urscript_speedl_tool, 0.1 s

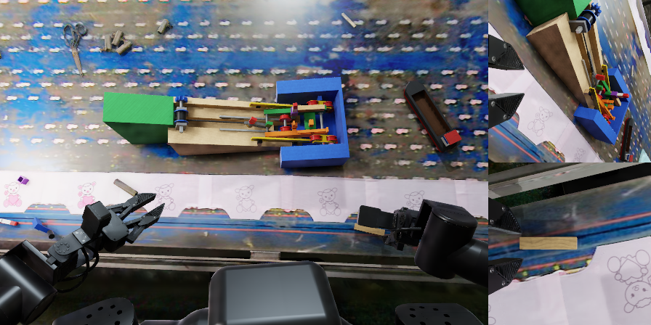R 331 1056 59, 1 100 1, 23 -1 97, 31. L -286 899 121, 55 64 53, 69 0 -72, 30. Camera 1102, -7 97 24, 100 7 0

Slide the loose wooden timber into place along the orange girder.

speedl(in_tool([0.000, 0.000, 0.000, 0.00, 0.00, 0.00]), a=5) # right
rq_move(176) # right
speedl(in_tool([0.000, 0.000, 0.000, 0.00, 0.00, 0.00]), a=5) # left
rq_move(181) # left
